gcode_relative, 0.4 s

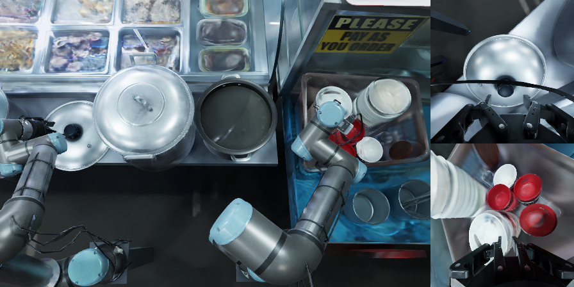R 531 -565 201, 33 -29 -90, -69 58 -44, 30. L 533 512 77, 32 -27 -91, 64 77 0, 80. Camera 81 -122 1308, 30 -1 -95, -2 -100 1

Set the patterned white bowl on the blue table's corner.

T1 G91 G1 X-0.5 Y0.6 Z-0.2 A0.0 B0.0 C0.0 S0.0
T2 G91 G1 X-0.1 Y0.3 Z0.6 A0.0 B0.0 C0.0 S79.9
